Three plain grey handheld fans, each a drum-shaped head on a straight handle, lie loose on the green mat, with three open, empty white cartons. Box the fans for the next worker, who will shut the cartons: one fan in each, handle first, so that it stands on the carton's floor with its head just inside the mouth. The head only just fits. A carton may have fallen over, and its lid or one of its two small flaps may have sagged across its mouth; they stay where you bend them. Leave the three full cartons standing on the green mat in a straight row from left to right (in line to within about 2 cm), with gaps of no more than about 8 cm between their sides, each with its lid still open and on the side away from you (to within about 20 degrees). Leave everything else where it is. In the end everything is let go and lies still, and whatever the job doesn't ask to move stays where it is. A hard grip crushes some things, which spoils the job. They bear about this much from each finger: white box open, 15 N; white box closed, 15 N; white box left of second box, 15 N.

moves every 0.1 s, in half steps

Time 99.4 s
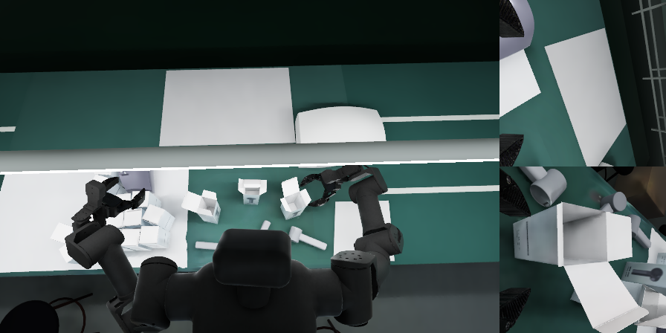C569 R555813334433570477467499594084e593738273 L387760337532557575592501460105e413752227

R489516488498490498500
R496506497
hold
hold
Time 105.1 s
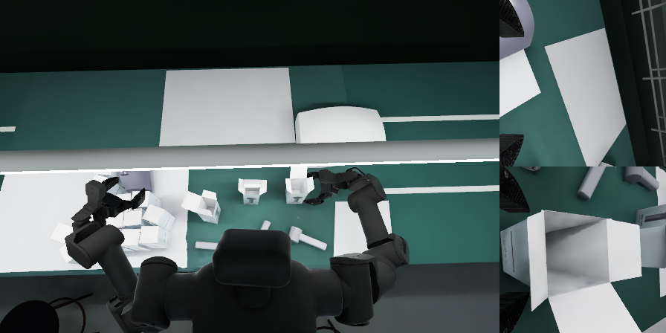C569 R558819342433574504505499600091e598739260 L387760337532557575592501460105e413752227

R576512458499530476500
R554518443498536469500
R513514421494530469500
R486506415492526469500
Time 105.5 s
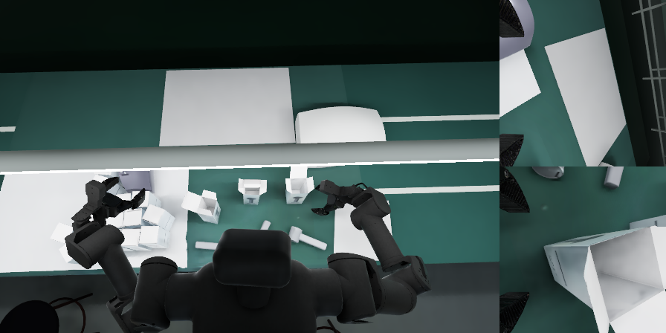C569 R567823331454587517530498595091e606735242 L387760337532557575592501460105e413752227

R452494409492520473500
R435486402489516474500
R413484399487508478500
R399486399486502482500
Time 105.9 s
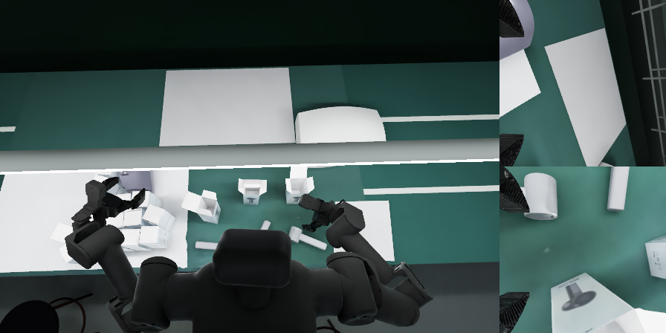C569 R556821312475596514540498591091e605736233 L387760337532557575592501460105e413752227

R403494416490496486500
R413502429491494493500
R440514451494496497500
R458522470
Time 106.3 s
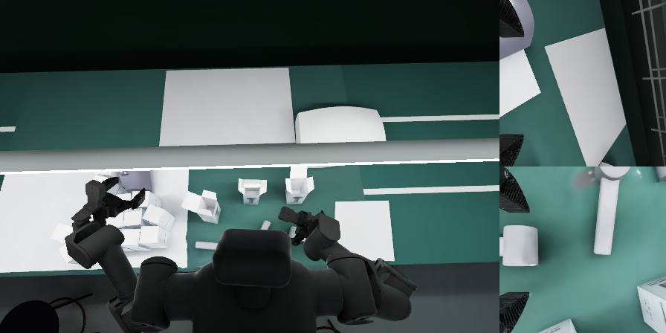C569 R542823300480598508538500592091e600740235 L387760337532557575592501460105e413752227

R484516488
R495506493
Re493506495
hold
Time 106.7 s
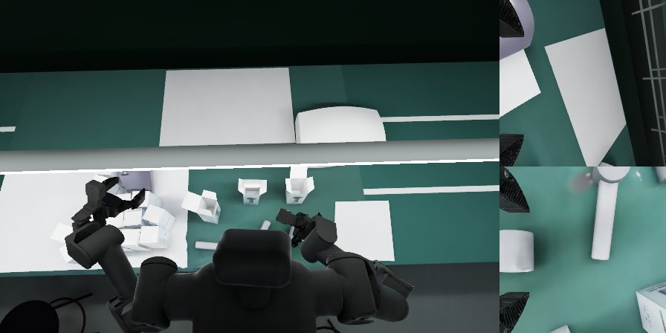C569 R540824299480598508538500592091e598741234 L387760337532557575592501460105e413752227

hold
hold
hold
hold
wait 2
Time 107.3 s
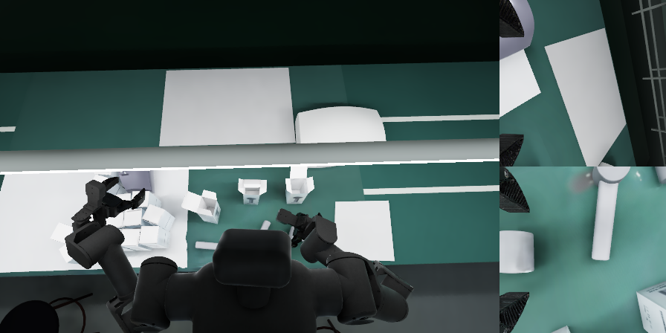C569 R540824298480598508538500592091e598742234 L387760337532557575592501460105e413752227

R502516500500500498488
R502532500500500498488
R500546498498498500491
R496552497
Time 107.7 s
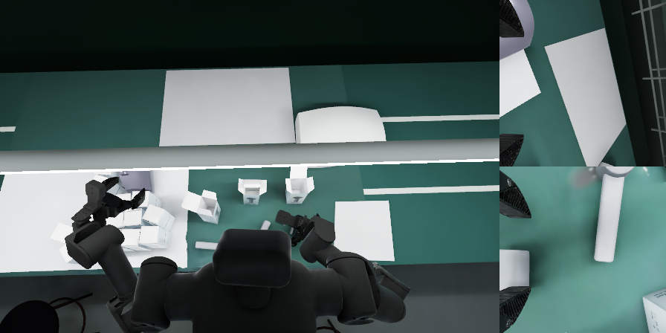C569 R541831299481598508537500593081e596743233 L387760337532557575592501460105e413752227

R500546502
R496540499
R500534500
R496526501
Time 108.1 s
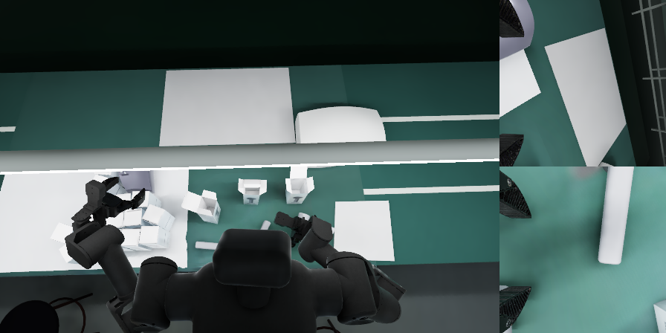C569 R540839299481598507537500593080e593745233 L387760337532557575592501460105e413752227

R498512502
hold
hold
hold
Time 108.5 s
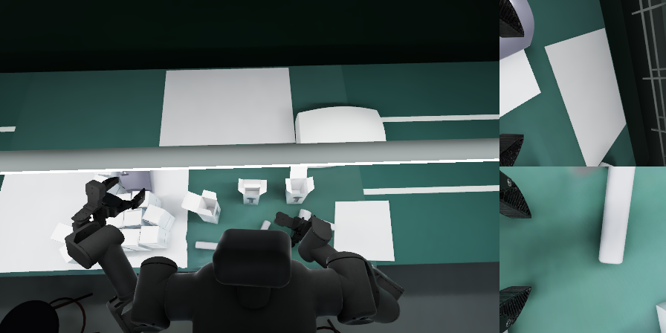C569 R540840299481598507538500593080e593745233 L387760337532557575592501460105e413752227

R500484502
R499470504
R518456529505496493500
R533446551506492485500
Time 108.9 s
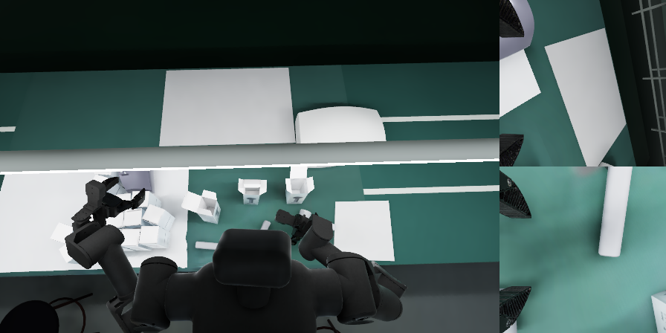C569 R543833302484598508536498593080e595744236 L387760337532557575592501460105e413752227

R542444562509500479500
R544448563513512476500
R530466549508512485500
R513482538505508495500
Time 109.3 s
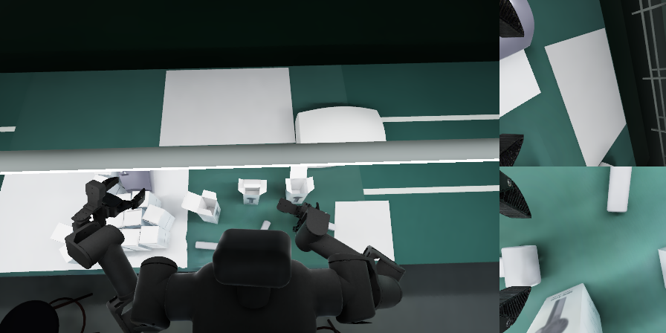C569 R551825313498599515541487590080e596744246 L387760337532557575592501460105e413752227

R509494523503506496500e487508506
R501498506e488508496
R498502498
hold
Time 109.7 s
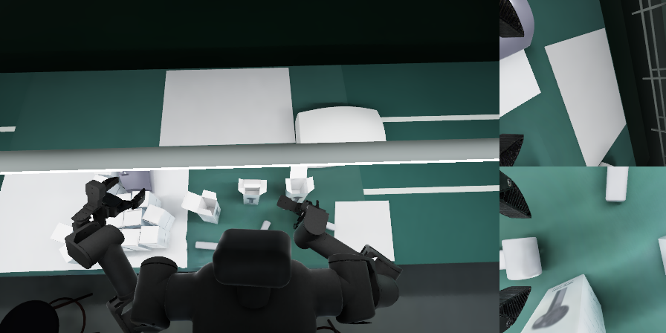C569 R551824315499599516543486589080e595745247 L387760337532557575592501460105e413752227

hold
R503514506500490500500
R504528515500482500500
R511542510500488498500
R509548505500494498500
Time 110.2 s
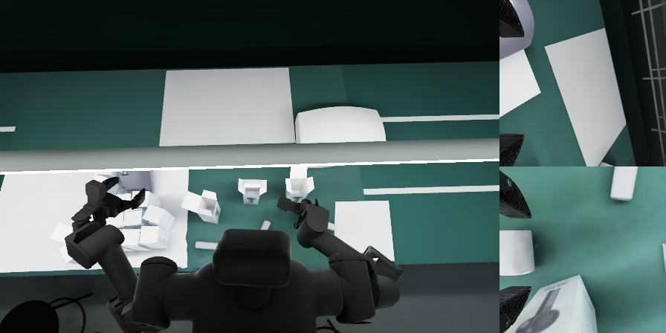C569 R552830317498599516534485593080e595745246 L387760337532557575592501460105e413752227

R502548498
R502542500
R502532498
R502524498
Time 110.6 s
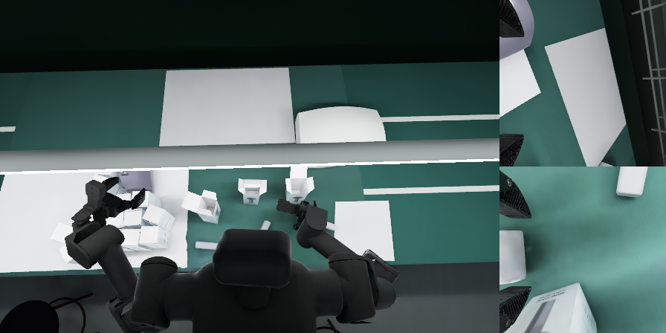C569 R552838317498599516534486593080e592746245 L387760337532557575592501460105e413752227

R500514500
R500504500
hold
hold
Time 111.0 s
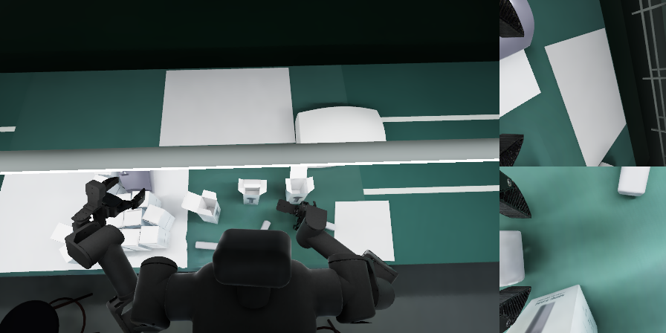C569 R552839317498599516534486593080e591747245 L387760337532557575592501460105e413752227

R498502500494500503464
R498502498487500504464
R502502502483500506472
R502502502481498505485
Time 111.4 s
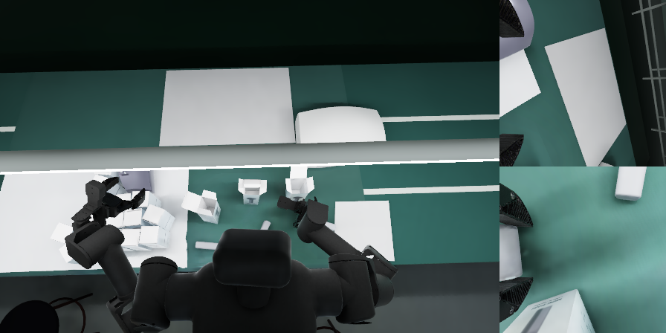C569 R551839317494600505534497594060e592746249 L387760337532557575592501460105e413752227

R504502503490498503485
R504502503498500500486
R502502498
R502502498
R502502498
R502502498
R502502498
R502502498
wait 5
R501482492504500501490
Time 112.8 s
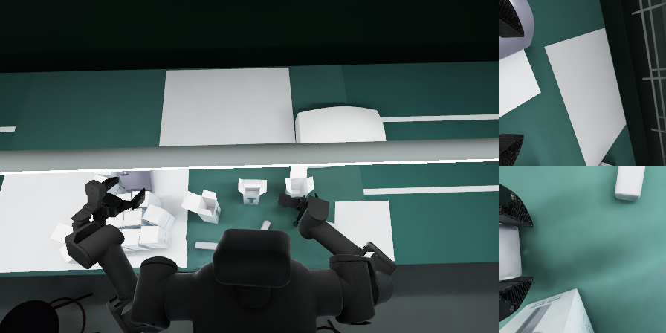C569 R552839317494600503534499594060e592746249 L387760337532557575592501460105e413752227

R502460486510502499490
R495432495536506503490
R486414502557508508490
R481406493562510517490
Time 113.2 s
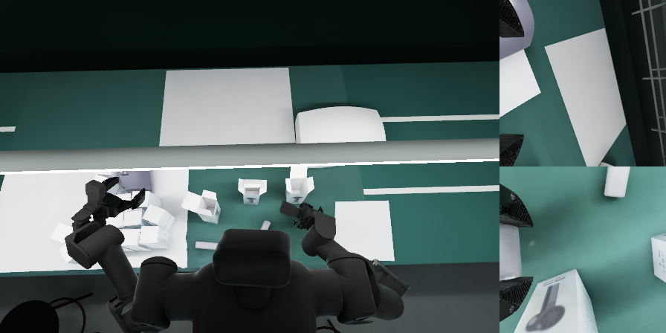C569 R551825318491594534538472588060e596742232 L387760337532557575592501460105e413752227

R482402498564510521490
R490400499559512526490
R492398501554512532490
R499392508550514535490
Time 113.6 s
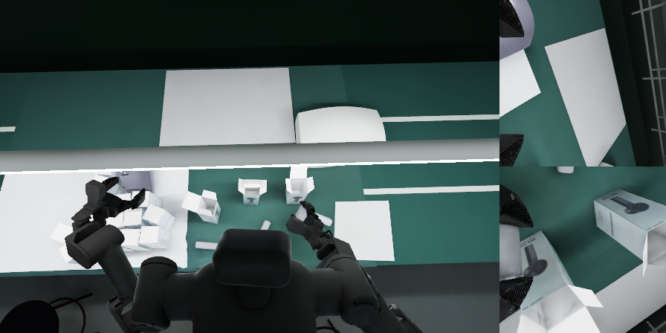C569 R546804320478567571554448566060e595731204 L387760337532557575592501460105e413752227

R501390510547514537490
R502382516545516541490
R502380516540518548490
R505374523537522552490
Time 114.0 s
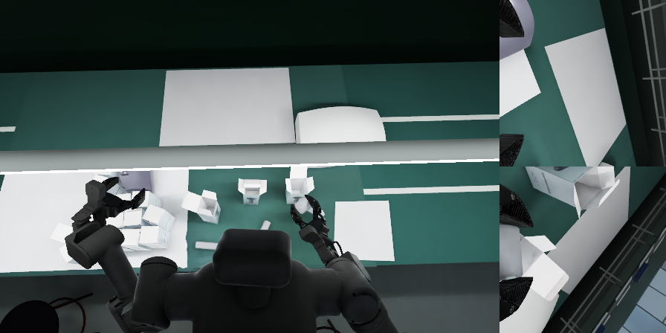C569 R545779323472532591578453541060e590724192 L387760337532557575592501460105e413752227

R507372525533526553490
R506378529527528552490
R506380531523530554490
R504396531518528547490
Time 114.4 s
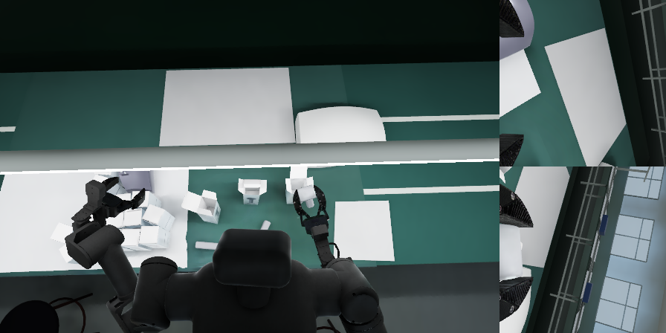C569 R547756329486508599597482516060e579726187 L387760337532557575592501460105e413752227

R506410529515526538490
R507436525510518528490e498518516
R507456523508512517490e523516523
R498474514503502506490
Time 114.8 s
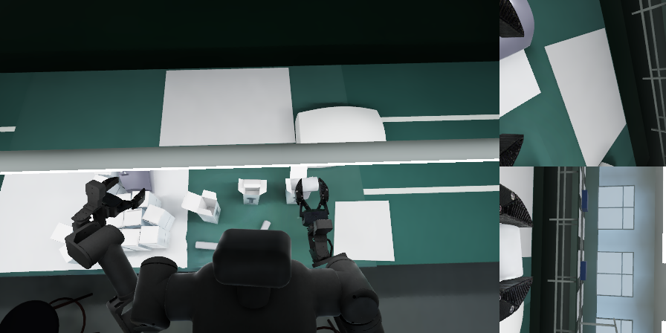C569 R549747334498502600600499502060e576730189 L387760337532557575592501460105e413752227

R495482505
R498486502
R498488502
R498488502
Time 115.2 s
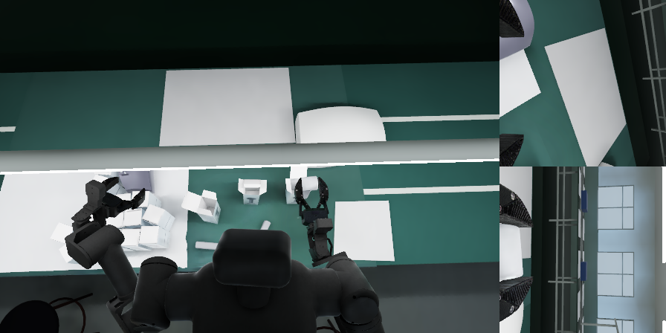C569 R549746334498502600600500503060e577730189 L387760337532557575592501460105e413752227

R498488502
R500492502
R500494500
hold
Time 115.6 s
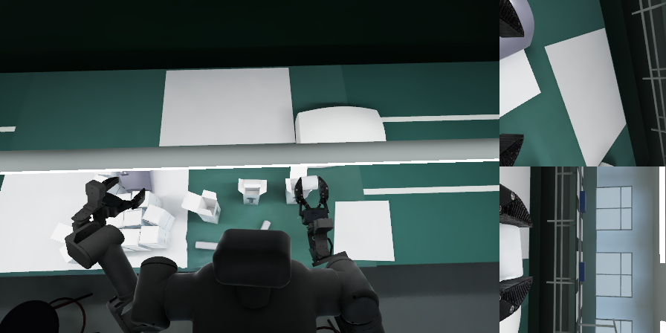C569 R549745334497501600600500503060e577731190 L387760337532557575592501460105e413752227

hold
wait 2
R500504532502502502490
R501510563501504504490
R499542564501504506490
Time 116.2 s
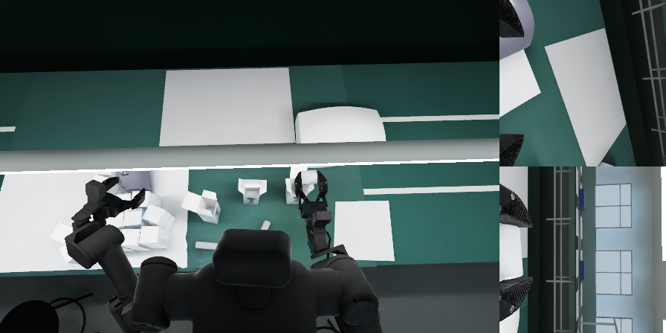C569 R549747341499500600600501501060e575736195 L387760337532557575592501460105e413752227

R499570552e506546561
R496600528e511532548
R497604510
R496600499
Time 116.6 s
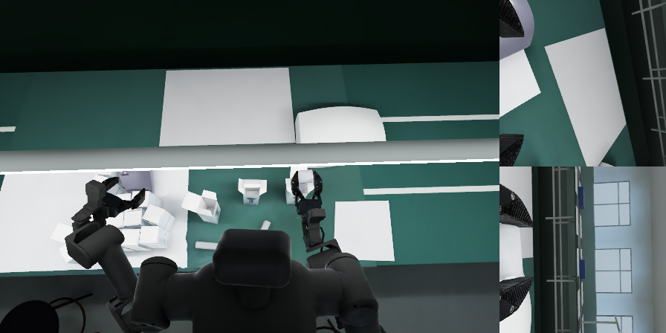C569 R549765346499499600600502501060e575743204 L387760337532557575592501460105e413752227

R498588500
R498566502e508514529
R498556502e516510529
R494530501
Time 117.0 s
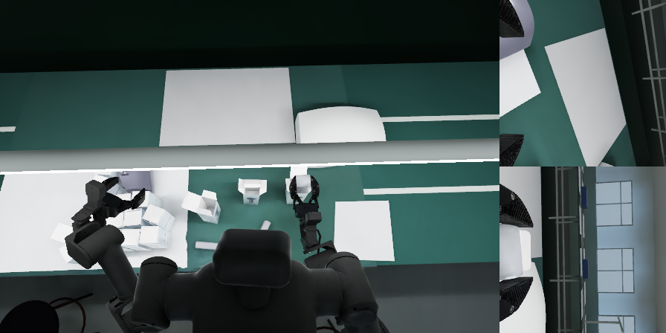C569 R549777346499500600600502501060e575746209 L387760337532557575592501460105e413752227

R496512499
hold
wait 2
R500512500
R498520500
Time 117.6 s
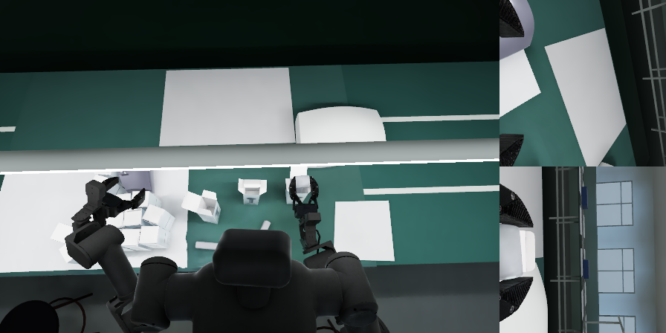C569 R549779346499500600600502501060e575746210 L387760337532557575592501460105e413752227

R498534502498500502490
R496538501e505508523
R498540500e507510525
R496540501
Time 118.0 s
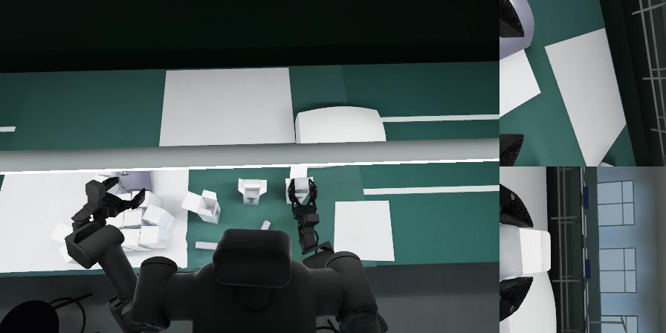C569 R549786346499500600600503501060e575748214 L387760337532557575592501460105e413752227

R498540502
R498538502
R498530500
R496522499e511504520
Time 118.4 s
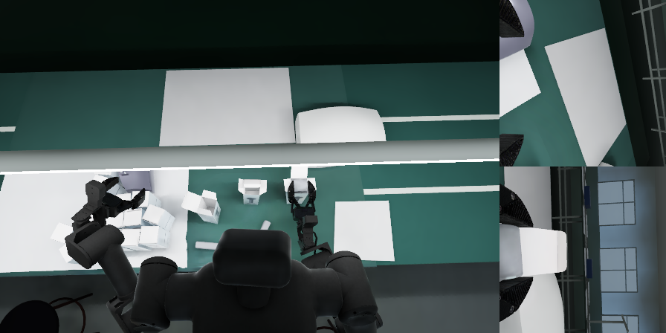C569 R549792346500500600600503500060e573750217 L387760337532557575592501460105e413752227

R496512499e514502516
R496510499
R496510497
R498510498
R498510498
R498510498
R498508498
R498508498
R498508498
R498508498
R498508498
R498508498
R498508498
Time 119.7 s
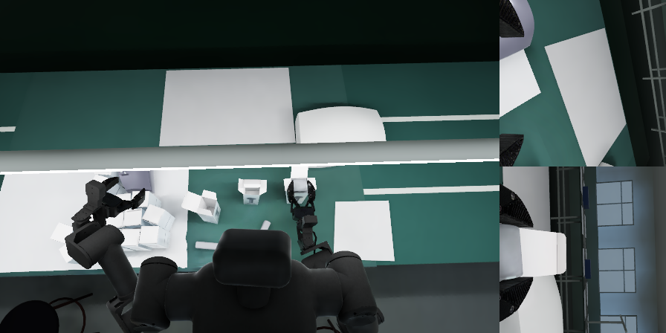C569 R549792347499499600600503501060e575750219 L387760337532557575592501460105e413752227

R498508498498500502514
R498508498498500500506
R498508498
R502508498
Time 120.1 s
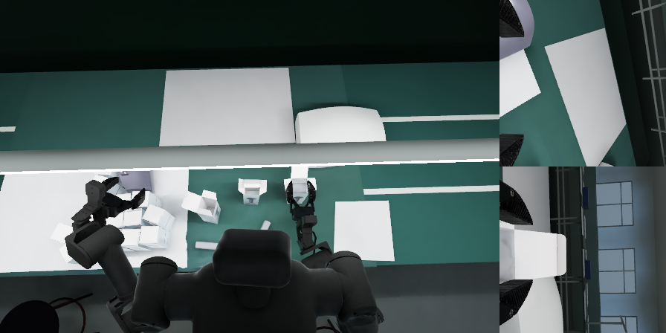C569 R549792347499499600600503501066e575750219 L387760337532557575592501460105e413752227

R502508498
R502508498
R502508498
R502508498
R502508498
R502508498
R502508498
R502508498
R502508498
R502508498
R502508498
R503494490 L523506507508500501483
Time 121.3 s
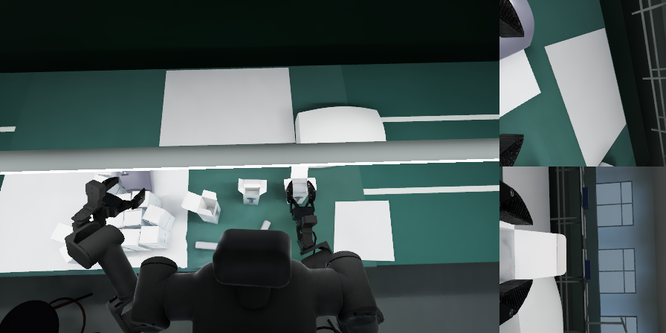C569 R548792346499500600600503501065e575749218 L388760338532556576592502460104e415752226

R504482484 L547512513516502500483
R523454467 L587520510521502497486
R540428457 L608520507525500497493e590502436
R566422447 L629522500523500497500e566478404
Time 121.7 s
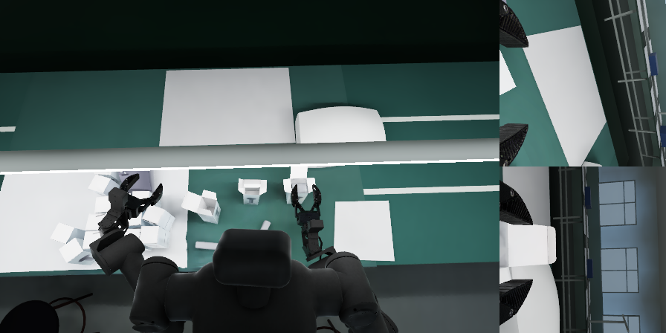C569 R554784339499501600600503501065e583743210 L405763341531542585592508462088e430753218

R581426441 L635528488517500496500
R574430448 L644532484513500496500
R556434457 L644534482509498495500e508450410
R540444471 L646538478505496493500e506454428
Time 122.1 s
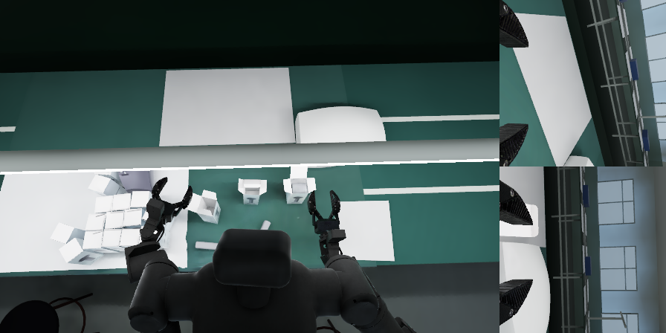C569 R567772329499501600600503501065e594730201 L431768339528533590594511467088e435745200

R531456482 L647540476503496492500
R515472492e506480485 L643544475501494492500
R506482499e495496491 L639548475499492492500e512480475
R502488502 L639556473495490493500e506490487
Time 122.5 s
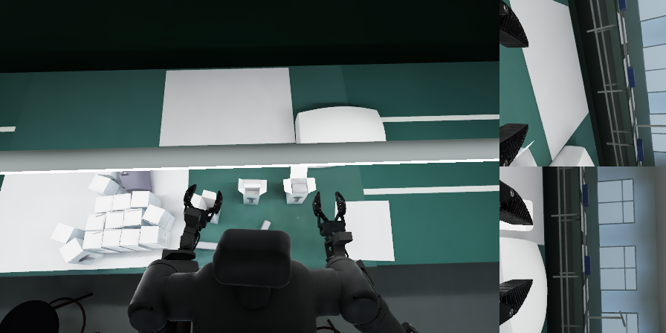C569 R570769327499501600600503501065e596725199 L458777335521531593597508475088e439740193

R500488502 L637562471493490493500
R500490502 L631568470491490491500
R500490502 L623576473489488492500e508522527
R500492502 L610580479489488494500e502532541
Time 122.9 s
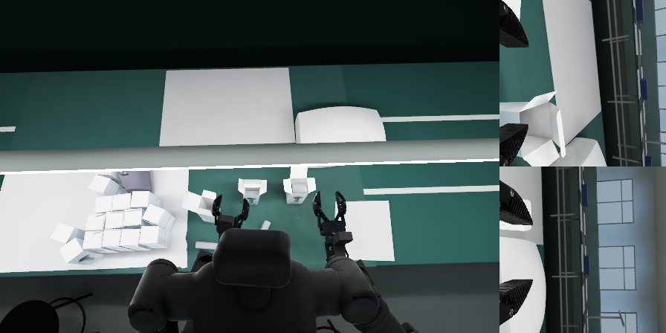C569 R570768328499501600600503500065e596725199 L481792330512536592599503486088e443742195

R500494502 L601582482489490494500
L576576488490492497500
L559570496492494497500e501532553
L535552507e489530551
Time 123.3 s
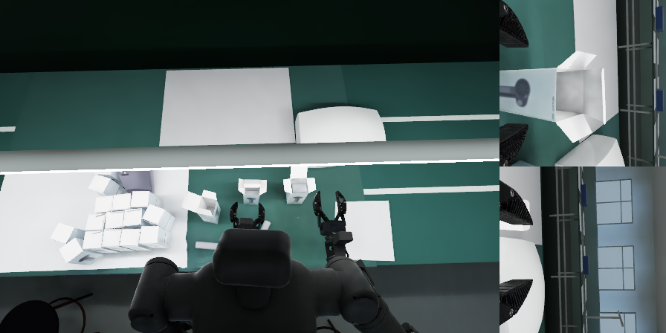C569 R570768328499500600600503501065e596725199 L495807328507542590600499492088e444748204

L524536513
L511516512
L503504505e494506511
Le493504507
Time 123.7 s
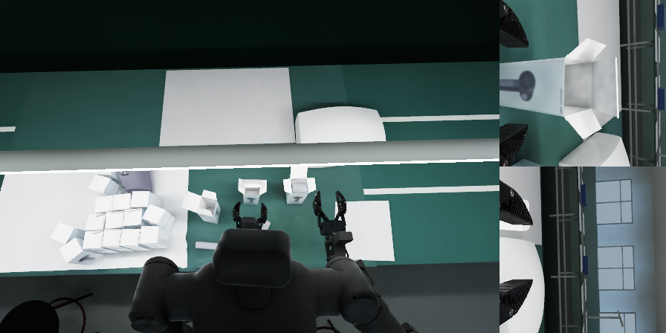C569 R570768328499500600600503501065e596725199 L496811329508542590600499492088e444751209

hold
hold
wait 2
L501504518
L503510535
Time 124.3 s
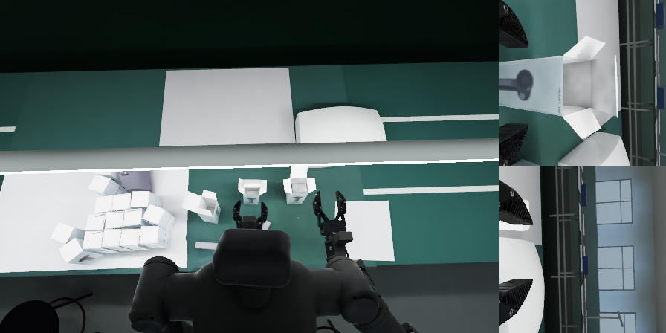C569 R570768328499500600600503501065e596725199 L497811331508542590600499491088e443752211

L504514547
L503518553e487524565
L501518549e476524567
L504512545
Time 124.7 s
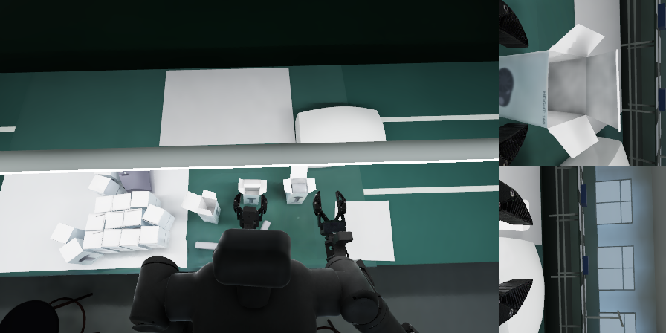C569 R570768328499500600600503501065e596725199 L497815341507542590600499492088e442755222

L507508533
L504508527
L500504516e483506532
L499500508e479506523
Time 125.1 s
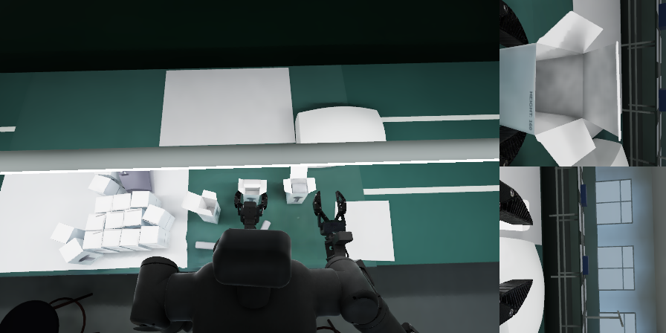C569 R570768328499500600600503501065e596725199 L498816345507542590600499492088e441757227

L502498502
hold
hold
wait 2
L500500500500500500495
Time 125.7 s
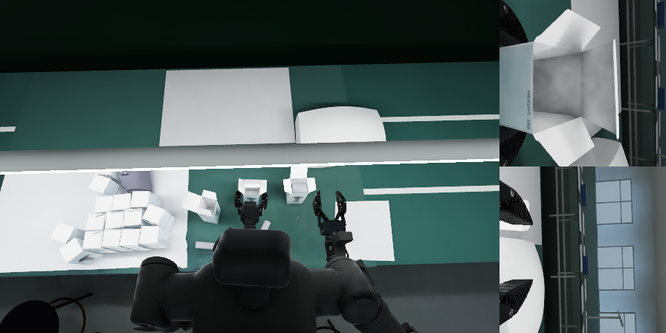C569 R570768328499500600600503501065e596725199 L498816345508542590600499492088e440757228

L500500500500500500495
L500500500500500500490
L500500500500500500490e486502514
L500500500500500500490e486502514
